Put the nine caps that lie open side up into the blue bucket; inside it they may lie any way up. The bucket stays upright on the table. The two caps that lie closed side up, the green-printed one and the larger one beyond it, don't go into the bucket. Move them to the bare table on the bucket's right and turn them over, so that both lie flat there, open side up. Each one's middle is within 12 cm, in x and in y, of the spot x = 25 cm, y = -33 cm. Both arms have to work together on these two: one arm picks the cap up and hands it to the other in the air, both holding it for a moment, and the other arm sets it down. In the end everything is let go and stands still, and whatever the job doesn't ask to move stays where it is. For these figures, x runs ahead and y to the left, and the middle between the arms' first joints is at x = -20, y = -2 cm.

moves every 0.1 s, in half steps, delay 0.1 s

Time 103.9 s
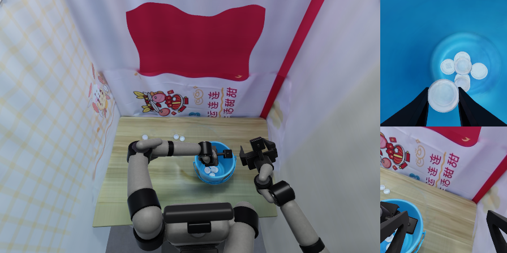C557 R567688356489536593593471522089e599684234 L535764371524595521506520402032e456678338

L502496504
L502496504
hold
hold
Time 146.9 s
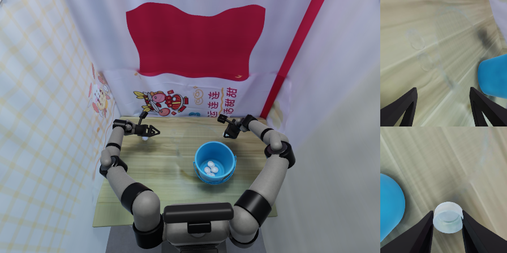C557 R557764408466593512548506587031e581665331 L454765414577561520562436455060e429692329

R553546487491508479490 L474534507511502525500
R551546487491508479490 L471534508511504527500
R549544487491506479490 L474532507511504527500
R547546483489506477490 L475532509511504527500
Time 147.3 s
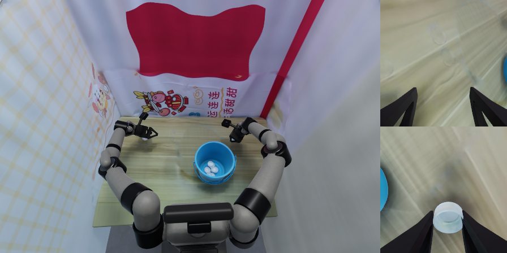C557 R568774405480598508553504584031e579669333 L449771416566571523571451450060e429692328

R545550482489508477490 L473532511513504527500
R537544482491508481490 L475530509511502525500
R527546479491506481490 L473534509513504527500
R525546479493506482490 L463536512516504533500
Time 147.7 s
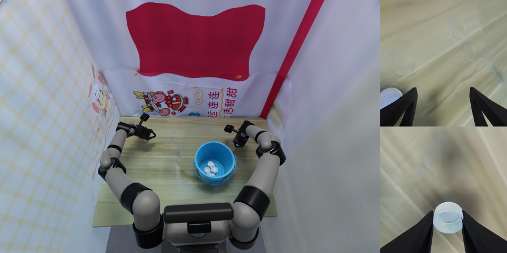C557 R576783401495600502558502581031e577674335 L444776418554579529577468445060e428693327

R511540485497504488490 L455538514516504537500
R505536488 L457538514516504537500
R504524498 L455532518514504531500
R502518502 L451530519511504523500
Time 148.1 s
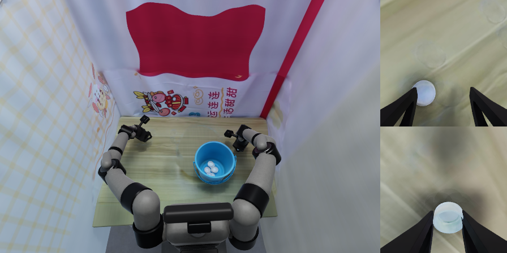C557 R578791398500600500560500580031e575678337 L434782421534587537580494440060e429695327

R500508504500500500524 L469520512505502512500
R498500504500500500524 L500506506
R498476506500500500523 L514498509
R500458506500502500509 L510498507
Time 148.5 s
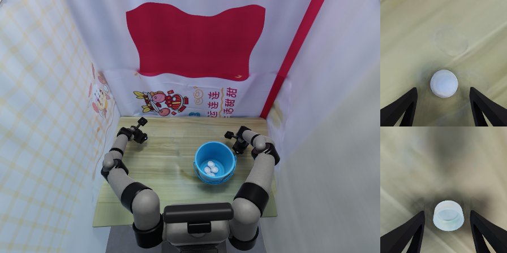C557 R578792398501600499559500580056e575679337 L429786421529588538580499440060e430697328

R498448506 L506498506
R504450504 L502498504
R506462498 L504498504
R502472496 L504498502
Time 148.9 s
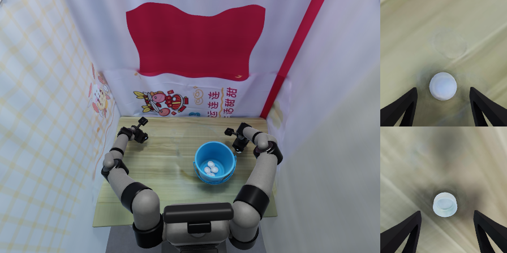C557 R578783399501600501559498581060e576674336 L430786421529588538580499440060e430697328

R500476498 L504498504
R500480498
R500482498
R500484496 L494500498
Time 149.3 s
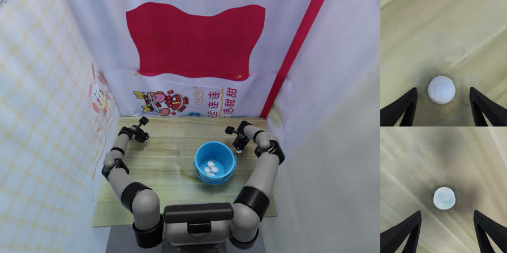C557 R578780399501600501559498581060e576671335 L431785422530587538579499439060e430697328

R500484496 L496500498
R500482496
R500484496
R500490498
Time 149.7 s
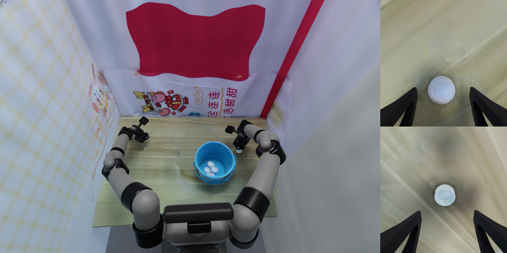C557 R578778399501600501559498581060e577670334 L431785422530587538579499439060e430697328

R500494496
R500496496
R500496496
R500496496
hold
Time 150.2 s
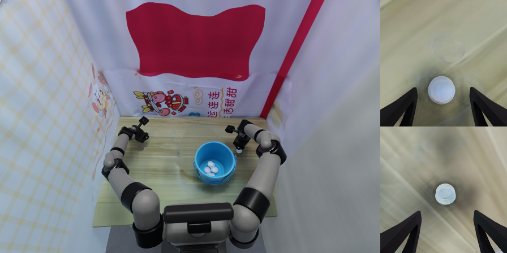C557 R578777399501600500560499580060e577669334 L431785422530587538579499439060e430697328

hold
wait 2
L500514500
L498528500
L498534500
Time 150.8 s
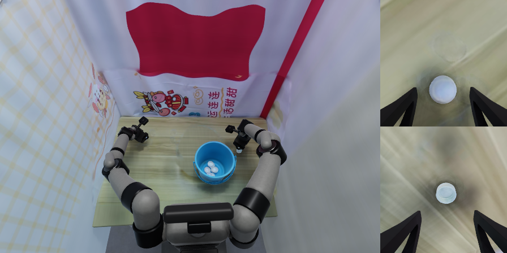C557 R578777399501600500560499580060e577669334 L429787423529588539580501440060e431698329

L508530500
L512518503500502498492
L510512505500500498492
L504508502500500500488
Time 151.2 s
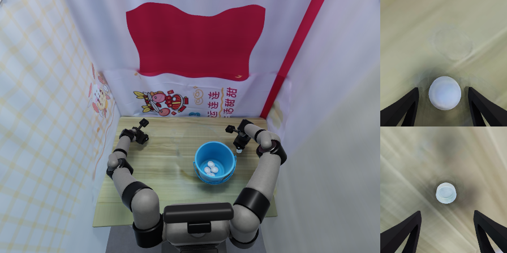C557 R578777399501600500560499580060e577669334 L430791423529588539580500440052e434700330

L504506500500502500493
L504504500500502500472
L504504498498500498476
L502502498498500498486
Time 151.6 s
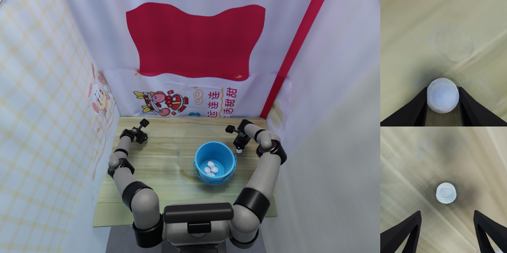C557 R578777399501600500560499580060e577669334 L430792423529588539580500440035e434701330

L502502498500500500486
L500502498500500500486
L502482498
L502462498
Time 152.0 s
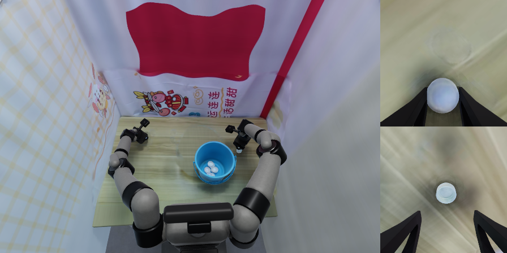C557 R578777399501600500560499580060e577669334 L432791423531587538579499439035e433699330

L510428497
L510400497
L516404493
L515420491
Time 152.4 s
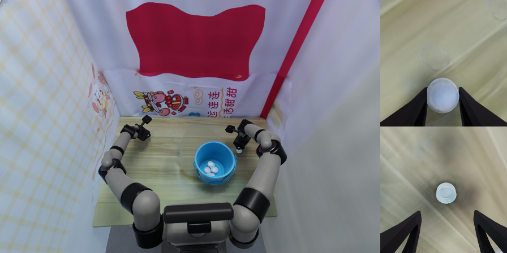C557 R578777399501600500560499580060e577669334 L438776422531587538579499439035e428692326

L505460490
L494490492
L488506491
L492506494
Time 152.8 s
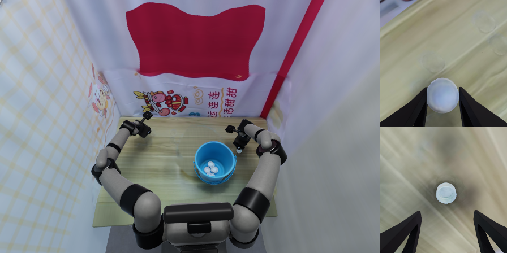C557 R578777399501600500560499580060e577669334 L439770421530587539579500439035e425687324

L494504496
L496502496
L496502496
hold
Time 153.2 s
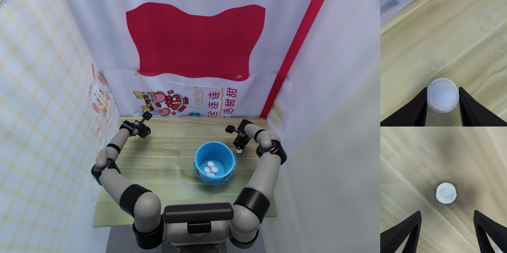C557 R578777399501600500560499580060e577669334 L438770420530587539579500439035e425687324

hold
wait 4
L504502496496498496490e502500500
L515508485489496487490e502502502
L534512470479492473490e504504504
